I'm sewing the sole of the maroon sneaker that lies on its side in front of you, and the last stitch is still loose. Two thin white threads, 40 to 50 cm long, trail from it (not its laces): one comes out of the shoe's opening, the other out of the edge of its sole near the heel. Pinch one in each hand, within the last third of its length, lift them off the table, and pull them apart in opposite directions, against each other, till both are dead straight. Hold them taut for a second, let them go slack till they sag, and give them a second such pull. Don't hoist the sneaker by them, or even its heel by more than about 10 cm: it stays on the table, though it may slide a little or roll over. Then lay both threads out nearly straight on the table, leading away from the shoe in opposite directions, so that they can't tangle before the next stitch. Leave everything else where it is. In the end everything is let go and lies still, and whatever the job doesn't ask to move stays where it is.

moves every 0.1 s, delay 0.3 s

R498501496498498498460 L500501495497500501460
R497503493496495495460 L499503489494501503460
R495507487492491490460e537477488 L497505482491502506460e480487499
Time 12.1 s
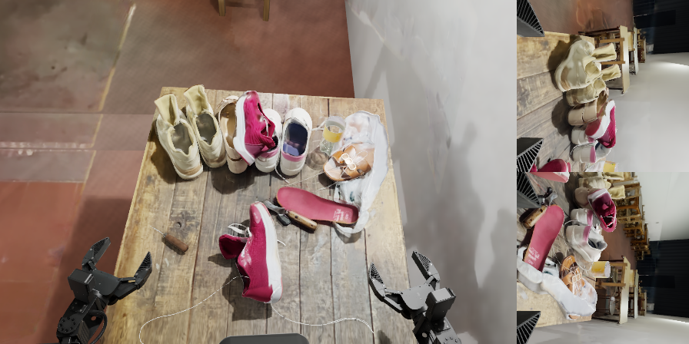C562 R583743328474527593596502526108e579760197 L425742335531526591595500468108e413756202

R493511483489488488460e546468485 L496509476488502508460e474483501
R493518479486486484463 L494515470484502510462
R492521476485484483473 L494518467482502511473
R491524476484483482486 L492518469483502511486e465478517
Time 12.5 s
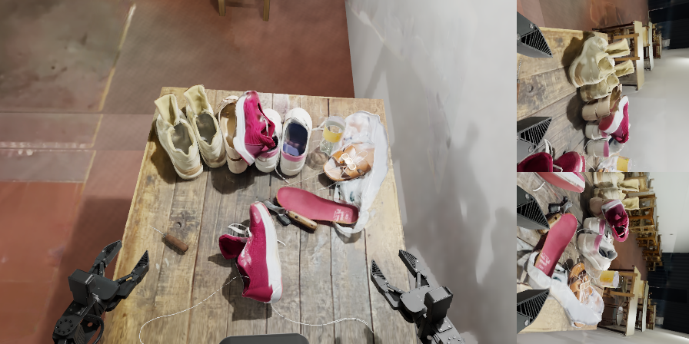C562 R580746322466542584591492540055e592751194 L425747326532544584594500465055e405752204

R492527477484483482495 L492519470483503511495e459462507
R491529478484483482500e543449505 L491527469481502511500
R491531478484483483500e541448513 L492530470480502511500
R492533478484482483500 L494532470479503510500e464432500
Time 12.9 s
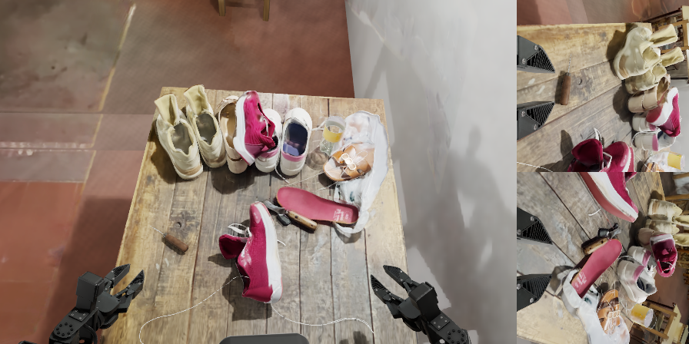C562 R577755314462564567577482561035e608736194 L424754313528566570592503461035e393743208

R493534478484482483500 L494535470479503510500e469431506
R492536479483482483500 L496539469479503510500
R491537480483482483500 L497539470479503510500
R492538482484482483500 L497539473478503510500
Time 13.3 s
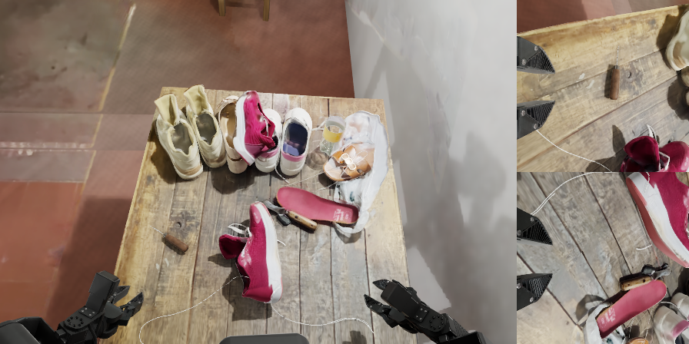C562 R575767306468585543555480581035e623718205 L422766302519586548590504457034e379721211

R494538483484482483500 L498540475478503509500
R495535486485484484500 L498538479481503508500
R497531490487486486500 L499534482483503507500
R500522496491489489500 L499525488487502506500
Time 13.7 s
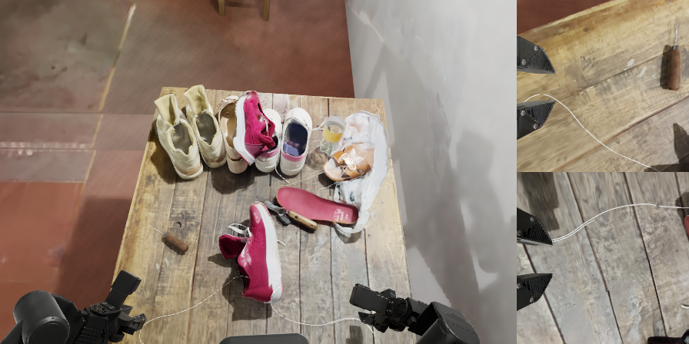C562 R572782298484597516529489595035e631703229 L421781292508598521588503452034e371705225

R501517496493492492500 L499519493490501504500
R501509497496496496500 L500510497495500502500
R500503499 L500504499
hold
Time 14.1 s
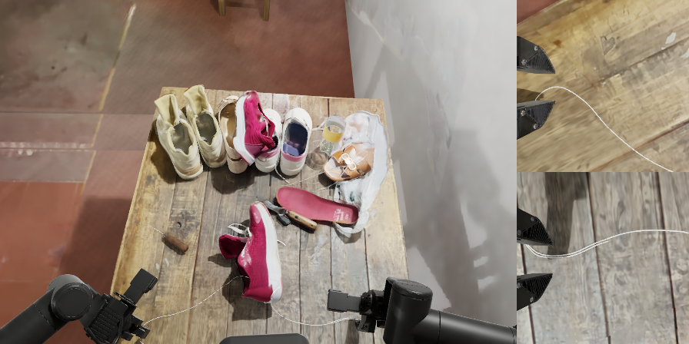C562 R571793295499600501512499599035e630694255 L421792288500600501586500449034e370702241

hold
hold
hold
R501503501500500500484 L499503499500500500483
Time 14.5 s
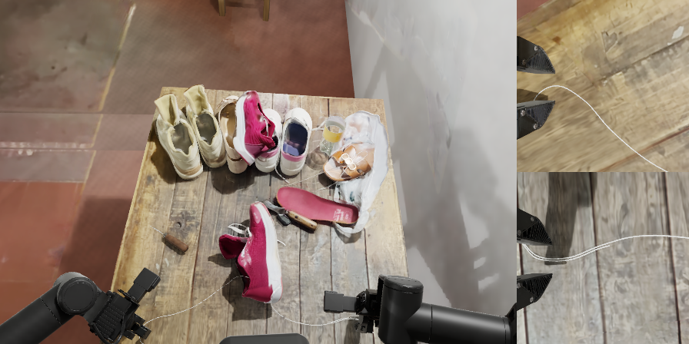C562 R571793295500600500512500599035e628693258 L421793288500600500586500449034e370702244

R501505501500500500484 L498506499500501500483
R500507499500500500488 L499506498500501500488
R499507499500500500495 L500506498
R499507498 L500507499
R499505500 L500506499
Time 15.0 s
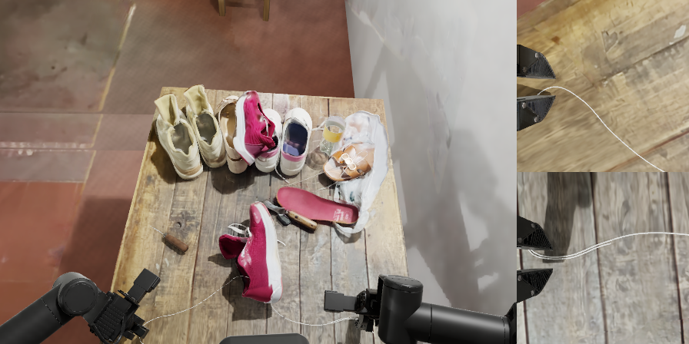C562 R572795296500600501512499599020e628693258 L421794287499600501586501449019e370702244

R499504500 L500504499
R499504500 L500503499
R499504499e499494503 L500503500
R499503499e499493503 L500503500
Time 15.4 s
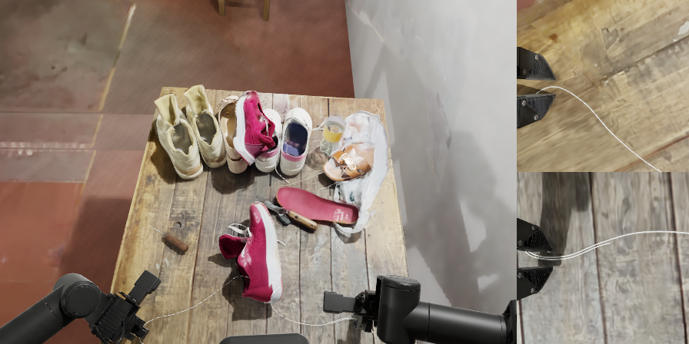C562 R572797296500600500512499599019e628693259 L420797287500600501586501448018e370702244

R500500500 L500500500
hold
L500499500
hold
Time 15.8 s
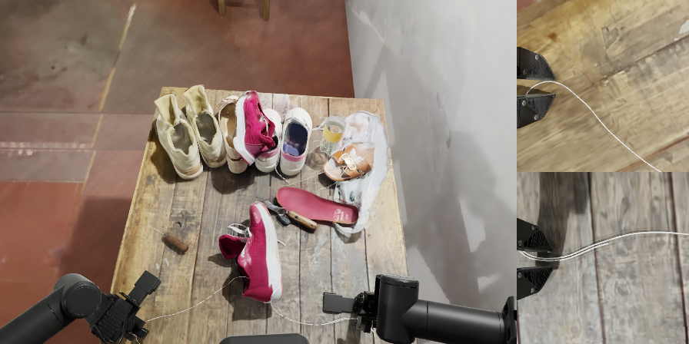C562 R572798295500600500512500599019e628693260 L420797287500600501586501448018e370702244

R500501500 L500500500
R500502500 L499501500
L499501501
L500501500
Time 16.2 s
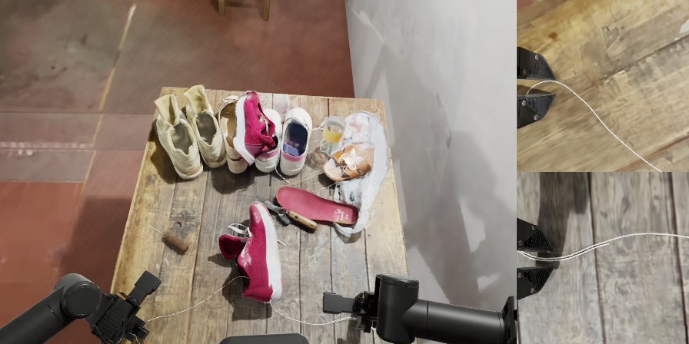C562 R572798295500600500512500599019e628692260 L421797287500600500586500448018e370702244

hold
hold
hold
hold
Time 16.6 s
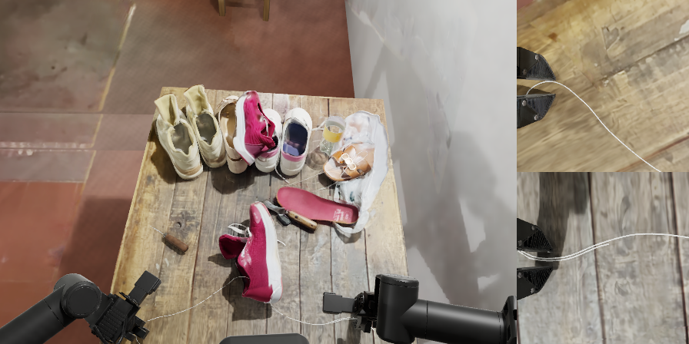C562 R572798295500600500512500599019e627692261 L420797287500600500586501448018e370702244

hold
hold
hold
hold
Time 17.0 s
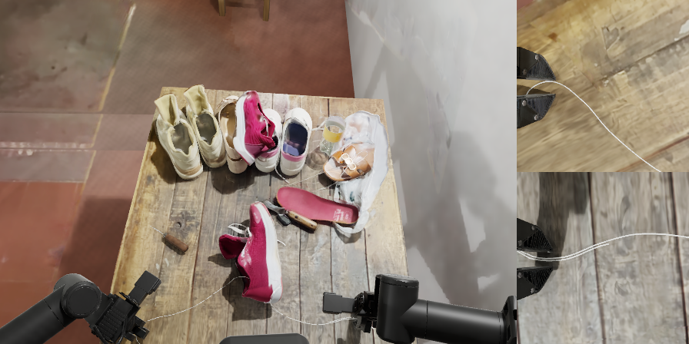C562 R572798295500600500512500599019e627692261 L420797287500600500586501448018e370702244

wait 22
R500501499500500500482 L500501500500500500481
R500501499500500500482 L500501500500500500481
R501500501500500500488 L501501499500500500488
L500499501
hold
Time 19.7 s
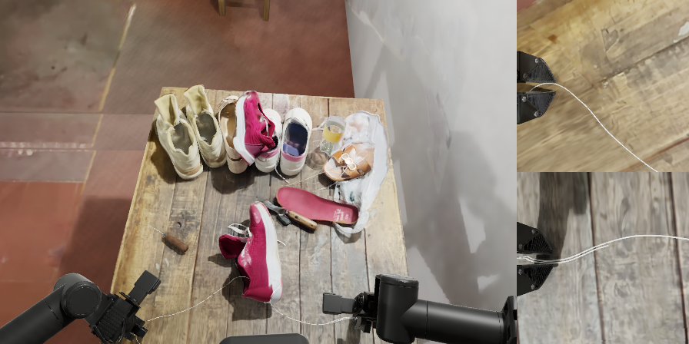C562 R571798295500600500512500599000e627692261 L420797287500600500586501448000e370702244

hold
R501494500 L500494501505501496500
R500487500 L500488503510502493500
R501480502501498498500 L498487506511506492500
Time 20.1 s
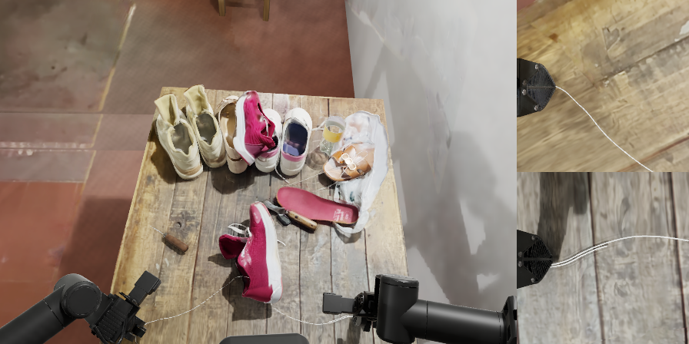C562 R571798295500600500511500599000e628692260 L420797287499600501586501448000e370702241

R502476504501497497500 L497488510511510492500
R504475506501496497500 L494489514509513494500
R507475508501496497500 L493491516507514496500
R510477507500496496500e498479496 L489492517503515498500e500486492
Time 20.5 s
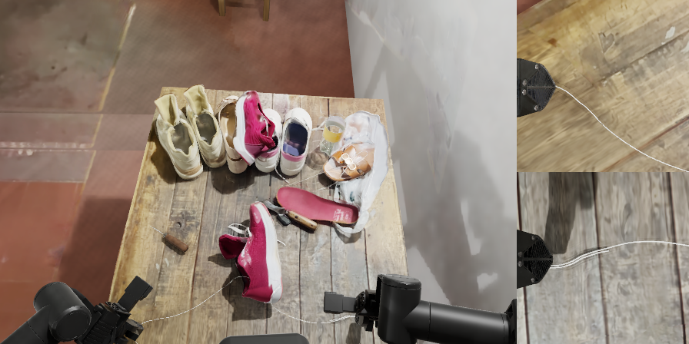C562 R572792295502600499510501599000e628690259 L419793289511598514581499441000e371703228

R511479508500496496500e497477497 L487494514499516500500e498479503
R515481511501496495500 L482494512497517503500
R518484513501496495500 L481492512497518505500
R520488513500495495500 L481488512496518507500
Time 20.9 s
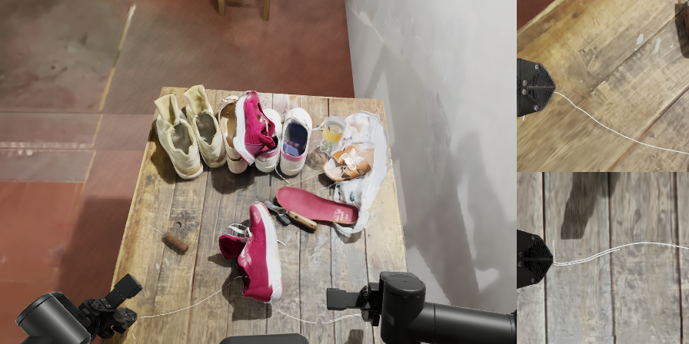C562 R576783297507600499504501600000e628684257 L415789296518597516565501424000e372702221

R524490514500496495500 L481486510495517508500
R528493515500496495500 L484486509496516509500
R532495518500497496500 L486486508496515510500
R523497512 L493491504498510506500
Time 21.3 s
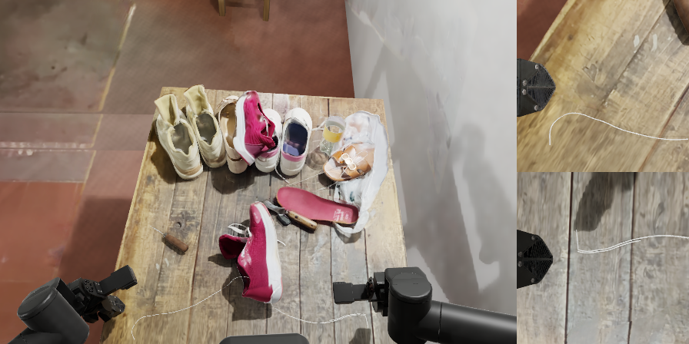C562 R585778304515599501497500600000e627677254 L406784302510599505541501409000e370696227

R523498513500499498500e497487496 L496494503498508506500
R527499516500498497500e496487497 L495493502497509509500
R530497517501499497500 L498494502498509508500
R524499513 L499497501499508508500
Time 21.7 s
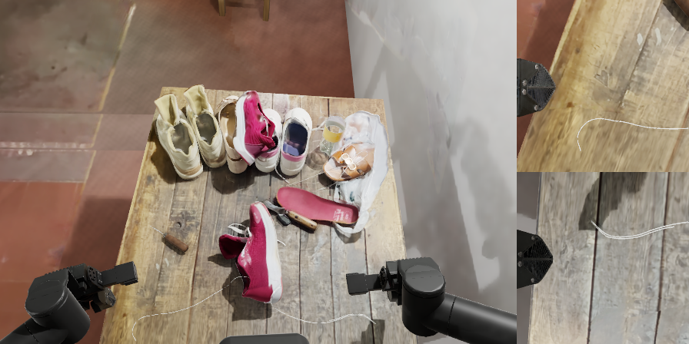C562 R593777309517599501493500600000e627673251 L402780303501600501528501404000e370695231

R522499512500500499500 L500498500499507508500
R519498510 L502499499498506506500
R515498507499499499500 L501500499499505505500
R512499506 L500500500499504504500
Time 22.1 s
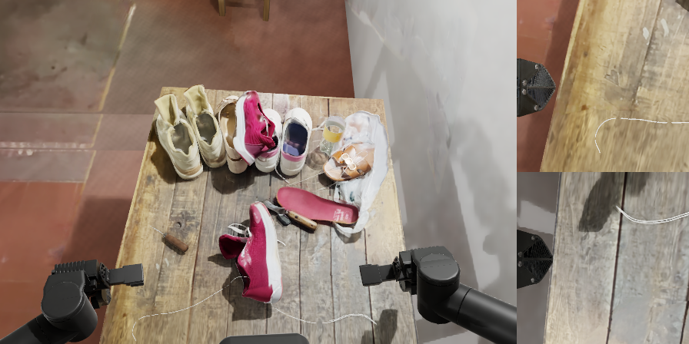C562 R603777316519598502492499600000e626670250 L401778304488599499516501401000e370695236

R510499505 L501501499499503503500
R508500504 L500501500500503503500
R507499503 L501501499500502502500
R506499503 L501500499499502502500
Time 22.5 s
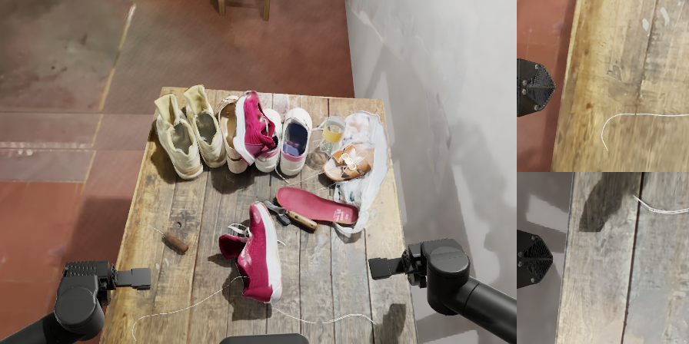C562 R608777319520598502491500600000e626670250 L401777304482598499510501401000e370696239

R504499502
R504499502
R505499503
R504500502
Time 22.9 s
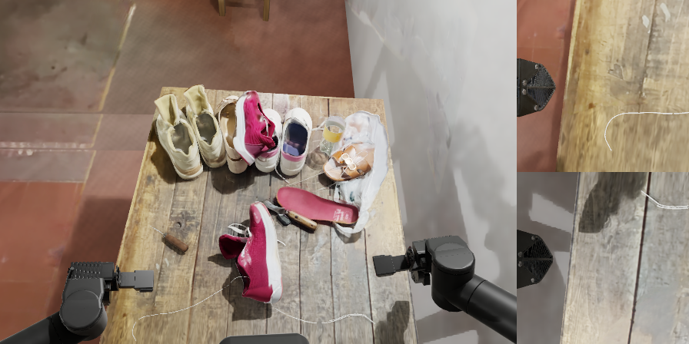C562 R610777320520598502492500600000e626670250 L401777304479598499508500400000e370697240

hold
hold
hold
hold
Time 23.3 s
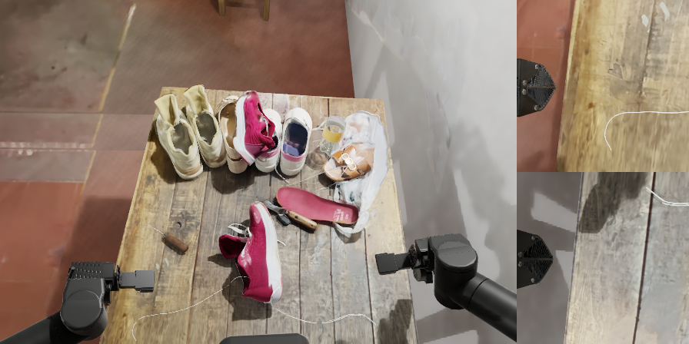C562 R612777321520598501492500600000e626670250 L401777304479598499508500400000e370697240

hold
hold
hold
hold
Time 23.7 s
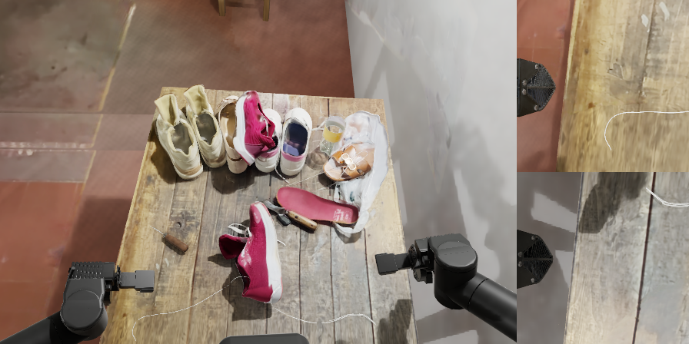C562 R611777321520598501492500600000e626670250 L401777304479598499508500400000e370697240

hold
hold
hold
hold
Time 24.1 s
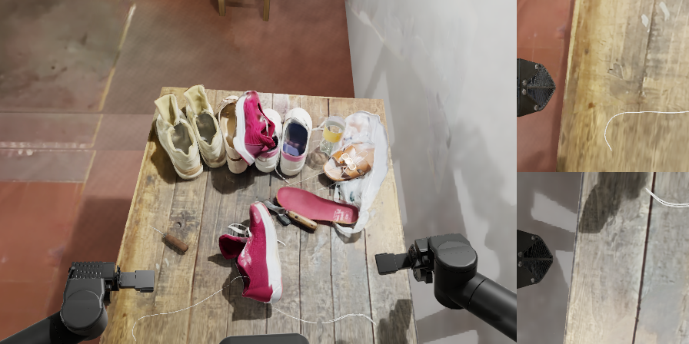C562 R611777321520598501491500600000e626670250 L401777304479598499508500400000e370697240

hold
hold
hold
hold
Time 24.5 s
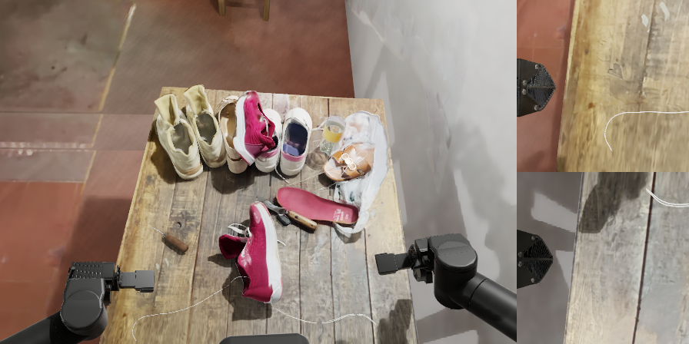C562 R611777321520598501491500600000e626670250 L401777304479598499508500400000e370697240

hold
hold
hold
hold
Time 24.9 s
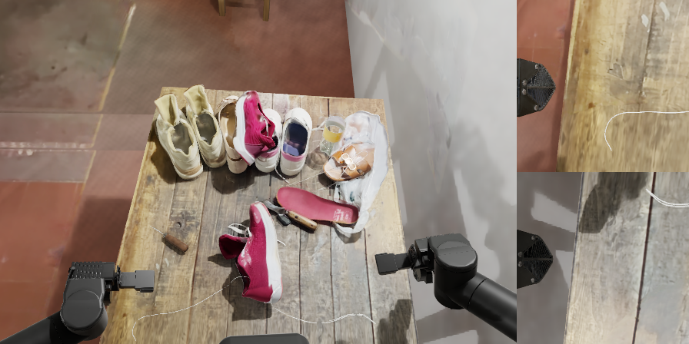C562 R611777321520598501491500600000e626670250 L401777304479598499508500400000e370697241

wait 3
R487501494500500501534 L507502497500500499534
R475502488500499502534 L514503495500500497534
R456507480500497504528 L524507492500500495527
R445511476500497506511 L529509490501499495511
R441515473499496507500 L531512489500500494500
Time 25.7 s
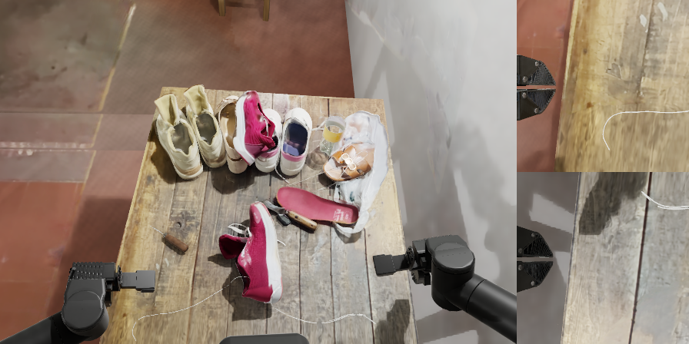C562 R607777318519598501491501600024e626671250 L403778303481598499508500400023e370698242

R444517474499496506500 L530515488500501494500
R449519475499496506500 L527516490500500494500
R452521476499496506500 L526517489499500494500
R459522479498497506500 L522518491500500494500
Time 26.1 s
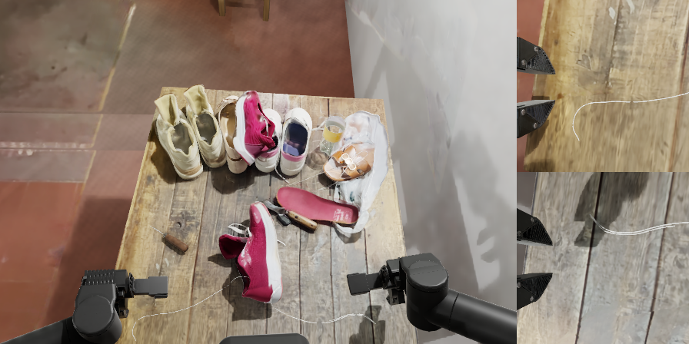C562 R583783307511599502486499599034e626676255 L416783300490599501509501400033e370701246

R464522480498496506500 L520519491500500494500
R477518487499497505500 L512515494499499496500
R487515490498498503500 L507511496499500497500
R495508497 L502506499
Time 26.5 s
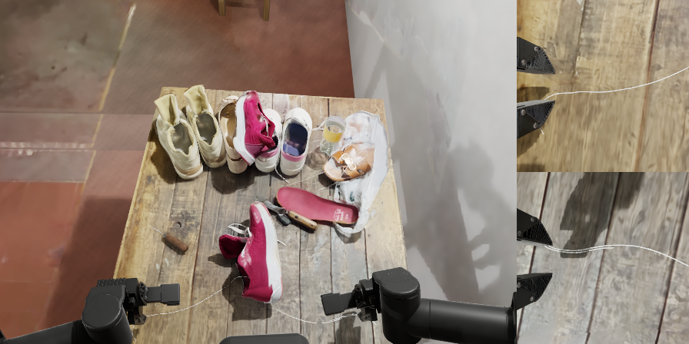C562 R568790300503600502481499598034e625681262 L424790298498600501509501400033e371703249

R499503499
hold
hold
hold
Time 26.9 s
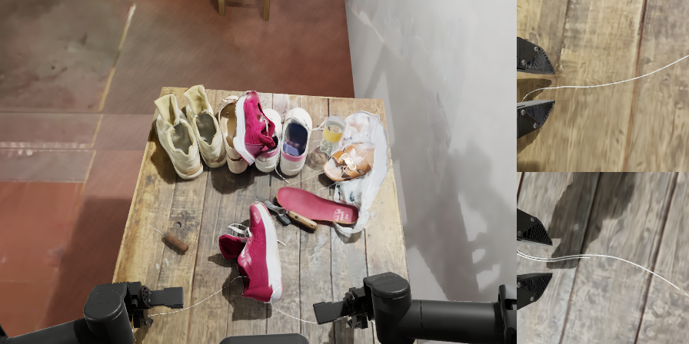C562 R565794298500600500479500598034e624683265 L426793297500600500509500400033e371704250

hold
hold
hold
hold
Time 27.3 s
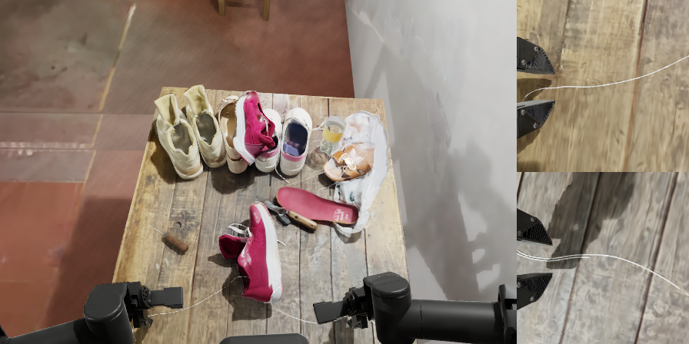C562 R565794298500600500479500598034e624683265 L426793297500600500509500400033e371704249

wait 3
R500502500501500500482 L500503499500499500480
R501505500501500500482 L500505499500499500480
R501506499500500500487 L500505500500500500485
R501507499499500501495 L500506500500500500495
R500507499 L500507500
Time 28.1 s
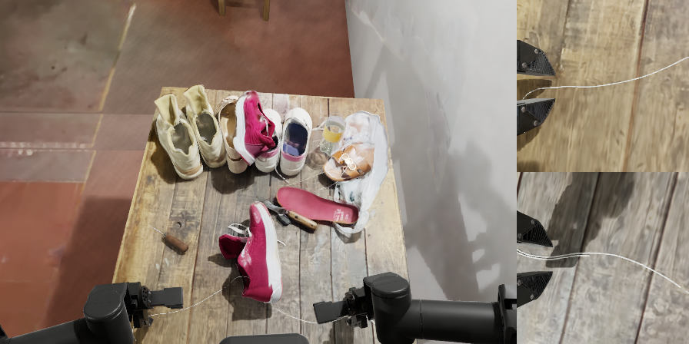C562 R565795298500600501479499598021e624684265 L426794297500600501510501400019e371704250

R501506498 L500506499
R500504499 L501504499
R500503500 L501502499
L500502500
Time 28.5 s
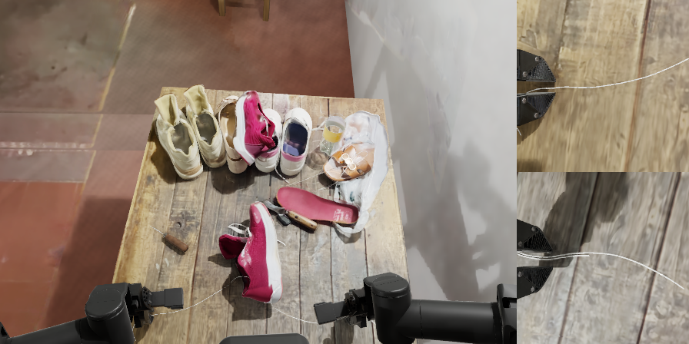C562 R565797298499600500480499598017e624684266 L426796297500600501510501401015e371705250

R500502499 L500502500
hold
R500502499 L501502500
R500500500 L500500500
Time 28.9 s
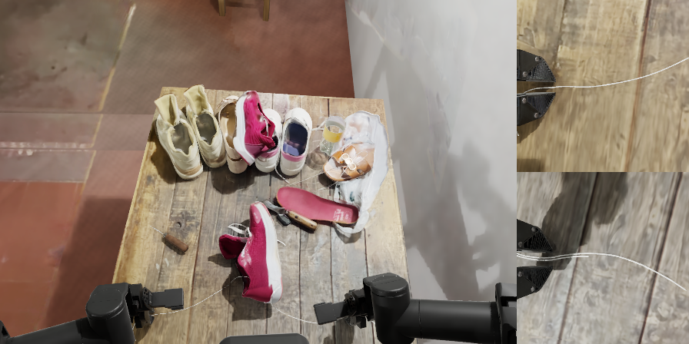C562 R565798298499600500480499598017e624685266 L426797297500600501510501401015e371705250

hold
hold
hold
hold
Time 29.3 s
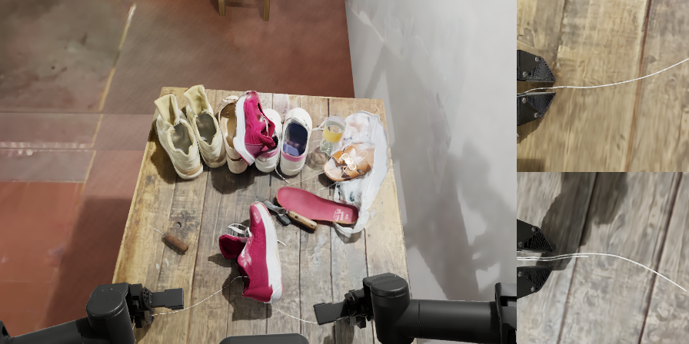C562 R565798298499600500479499598017e624685266 L426797297500600501510501401014e371705250

R500501500 L500501500
hold
hold
hold
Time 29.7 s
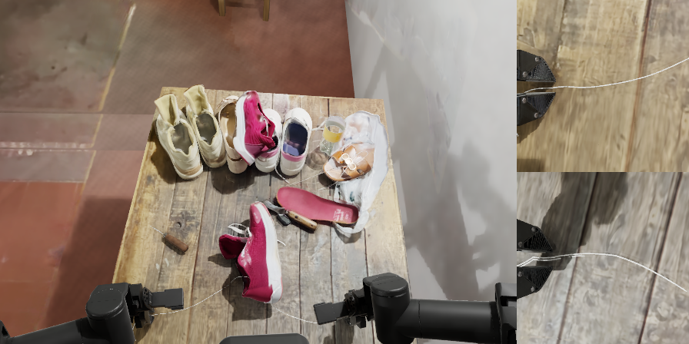C562 R565798298499600500479499598017e624685266 L426797297500600501510501400014e371705250

hold
hold
hold
hold
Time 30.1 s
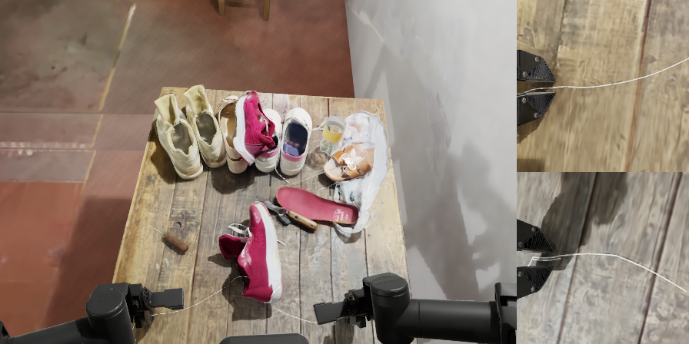C562 R565798298499600500479499598017e624685266 L426797297500600501510501400014e371705250

hold
hold
hold
hold
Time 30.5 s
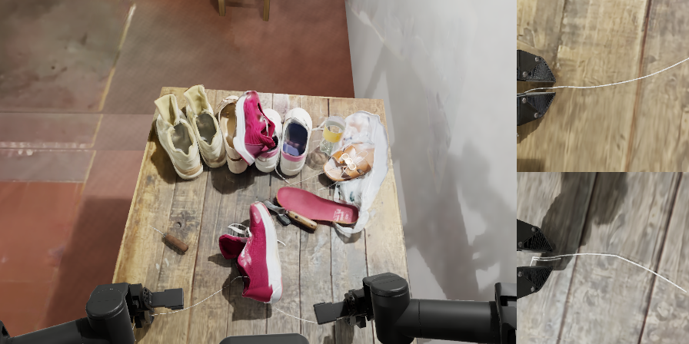C562 R565798298499600500479499598017e624685266 L426797297500600501510501400014e371705250

hold
hold
hold
hold
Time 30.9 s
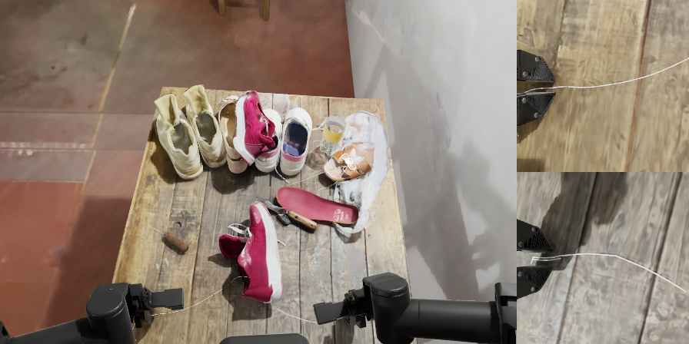C562 R565798298499600500479499598017e624685266 L426797297500600501510501400014e371705250

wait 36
L500500500
R500501499500500500484 L500500500500500500485
R500501499500500500484 L500500500500500500485
R500500500500500500490 L500500499500500500492
hold
hold
hold
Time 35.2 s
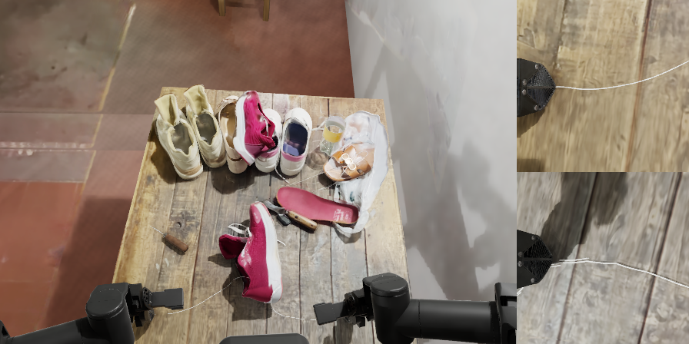C562 R565798298499600500479500598000e624685266 L426797297500600501510501400000e371705250

hold
hold
hold
hold
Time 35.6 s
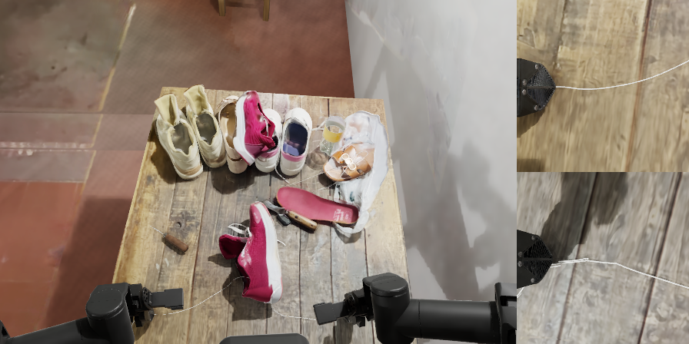C562 R565798298499600500479500598000e624685266 L426797297500600501510501400000e371705250

hold
hold
hold
hold
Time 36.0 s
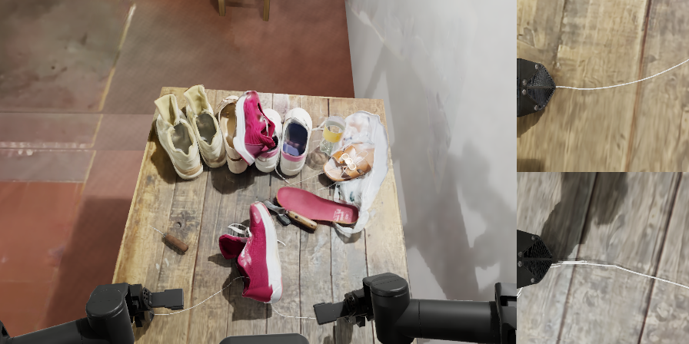C562 R565798298499600500479500598000e624685266 L426797297500600501510501400000e371705250

hold
hold
hold
hold
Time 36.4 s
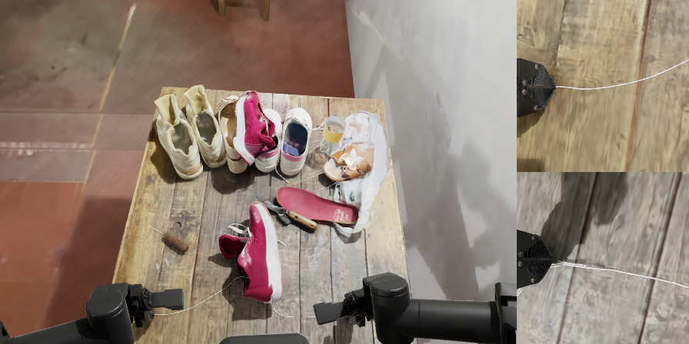C562 R565798298499600500479500598000e624685266 L426797297500600501510501400000e371705250

hold
hold
hold
hold
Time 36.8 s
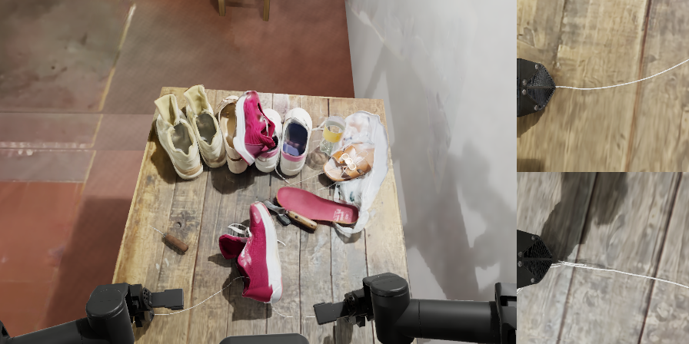C562 R565798298499600500479500598000e624685266 L426797297500600501510501400000e371705250

hold
hold
hold
hold
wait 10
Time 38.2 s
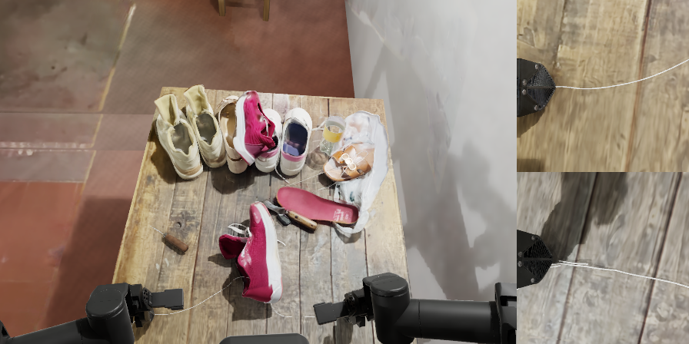C562 R565798298499600500479500598000e624685266 L426797297500600501510501400000e371705250

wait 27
R500495500 L500495501
R500490500501501499500 L499490501500501501500
R502485502501502497500 L496485504501502503500
R502481505501502496500 L495482505500502504500
R503482507502502496500 L493484505500502504500
R504485507502501496500 L493487506500503504500
R502491505 L496494502500502502500
